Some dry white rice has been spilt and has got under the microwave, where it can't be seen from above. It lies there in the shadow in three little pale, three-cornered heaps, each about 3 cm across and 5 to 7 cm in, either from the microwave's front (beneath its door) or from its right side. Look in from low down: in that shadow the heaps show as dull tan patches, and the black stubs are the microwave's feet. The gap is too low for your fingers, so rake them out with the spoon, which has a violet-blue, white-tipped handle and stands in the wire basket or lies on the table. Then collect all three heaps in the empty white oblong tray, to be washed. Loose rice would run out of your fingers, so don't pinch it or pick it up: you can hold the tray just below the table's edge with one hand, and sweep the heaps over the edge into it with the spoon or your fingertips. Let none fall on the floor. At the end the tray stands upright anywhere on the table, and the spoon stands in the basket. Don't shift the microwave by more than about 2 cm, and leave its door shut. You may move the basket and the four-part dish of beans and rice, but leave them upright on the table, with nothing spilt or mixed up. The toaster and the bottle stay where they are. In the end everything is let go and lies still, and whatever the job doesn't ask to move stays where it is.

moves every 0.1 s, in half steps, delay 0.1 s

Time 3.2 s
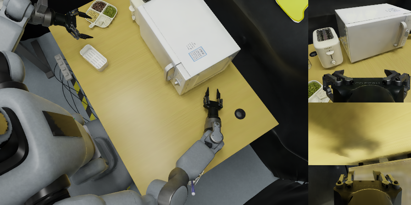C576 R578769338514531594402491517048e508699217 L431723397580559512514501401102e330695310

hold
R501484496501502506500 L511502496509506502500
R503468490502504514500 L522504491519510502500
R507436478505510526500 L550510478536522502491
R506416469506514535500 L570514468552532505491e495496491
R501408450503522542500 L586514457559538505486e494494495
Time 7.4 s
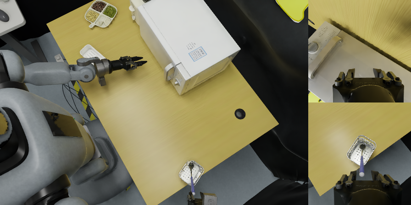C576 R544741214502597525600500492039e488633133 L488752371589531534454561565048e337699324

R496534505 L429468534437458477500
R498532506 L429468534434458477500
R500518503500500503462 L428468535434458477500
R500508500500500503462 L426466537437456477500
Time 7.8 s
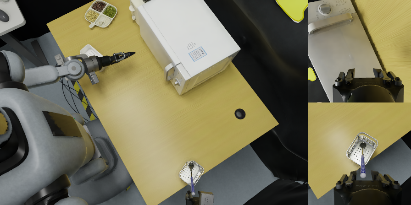C576 R543747215502597525600500491033e489636134 L473747377582537544454588512048e330695309

R501502498500500500473 L425468536437456477500
R503500500501500498487 L423470534437456477500e479472461
R502500501501500498486 L419476533440454476500e478468470
R498502499500500500486 L416486531443454476500
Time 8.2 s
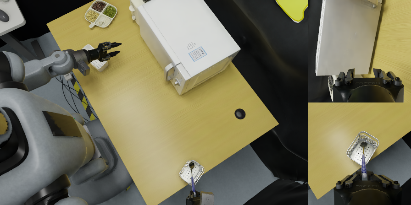C576 R543747215502597525600501491014e489636134 L460743383575545549472588462048e328692298

R498484496 L407498529444450477500
R499466492 L401506530444448477500e490474454
R501434488 L395516525447446477500e486468462
R504412488 L388526525451444478500
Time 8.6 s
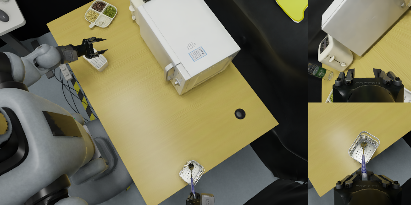C576 R542743213501597525600502491014e488633133 L439744388564556552512560421048e327687286

R507396498 L382536523450440477500
R508392506 L377542522449438478500e510490457
R507414510e489450501 L380542521452440481500e500488480
R507440508e495452506 L383542518455446483500
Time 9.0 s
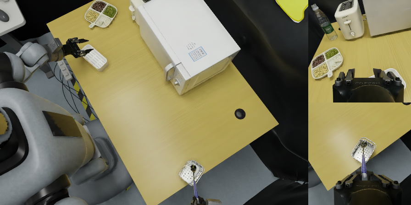C576 R543724213501597525600502491014e484624132 L417751391553566554555522419048e329685276

R502474501 L413530514469460488500
R499492502 L442520513480474493500e492494507
L474508508491488495500e482488514
L482506507
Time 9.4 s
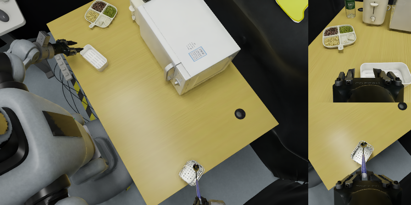C576 R543719213502597525600501491014e483619133 L404756392546572551574501433048e330685274

L495502504
L496500505
L496500505
L496500505
L496500505
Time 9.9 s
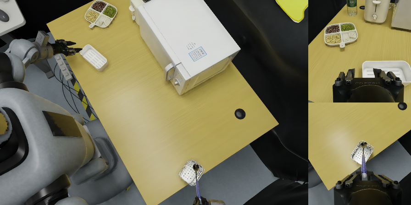C576 R543719213502597525600501491014e483618133 L402757393545573551575500434048e329684275

hold
hold
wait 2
R505504516503498500490 L505512504
R509508535506498499490 L510526510
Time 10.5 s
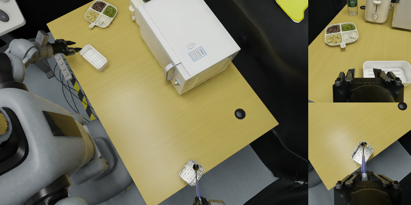C576 R543719214502597525600500492014e484620133 L401757393545573551575501434048e329685276

R517520573516494499490 L517544511500498500500e486504535
R524528604523490500490 L517552513e481500544
R526534624527490501490 L512552504
R531534630529490502490 L508548503
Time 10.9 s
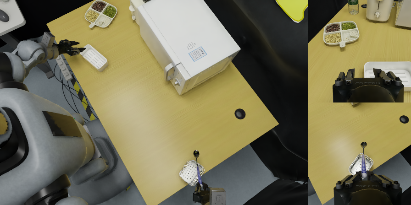C576 R546724229500594535600501497014e490637135 L404764397544573553576501435048e327686281

R532538626527490501490 L507540500e484492533
R533546621527490501490 L506534499e474482540
R529560610523490503490 L501522496499502502460
R531568604520490503490 L499512494497500500460
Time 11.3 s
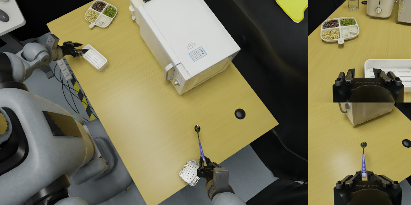C576 R551731250497586550600500505014e497662143 L406770398544573553576501435048e325685287

R528574598518490503490 L499504494497500500463e476474527
R529578593516490502490 L501504496499500502483e469466537
R531582592515492504490 L499504494
R531582592516492505490 L499506492
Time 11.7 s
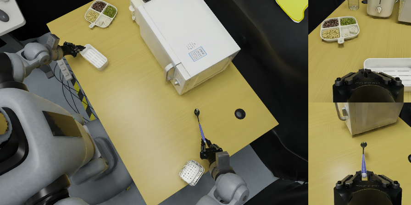C576 R557748273491578562599500514014e503681161 L406771399544573553576501435002e321681292

R528582585515492504490 L499496494e475468529
R529582578512494504490e515554602 L498484496e466456537
R519572550508498503490e506542578 L500466497
R510564526 L504450498
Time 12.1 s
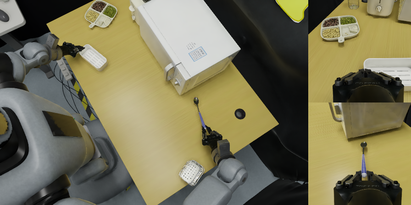C576 R562764289485571568598501520014e507692179 L405770397543574552576501435002e318677295

R509560505 L506450505e475456523
R502560504 L505462504e474454530
R500548500 L504482501
R500538497 L504492501
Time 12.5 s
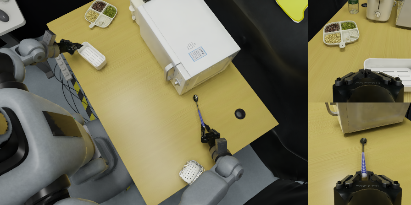C576 R563774292486570570598501520015e506696186 L405763397543574552576501435002e315671297

R500528497 L505494504e488478526
R500524497 L505494504e487474530
R501514498 L504498498
R501508498 L502500497
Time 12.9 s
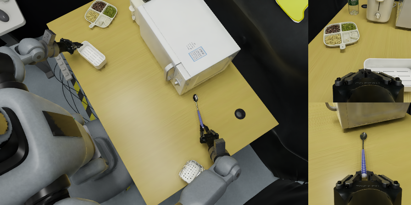C576 R563779291486570570598501519014e506697188 L405762398543574552576501435002e313669300

R500508497
R498508496
R498508496
R498508496
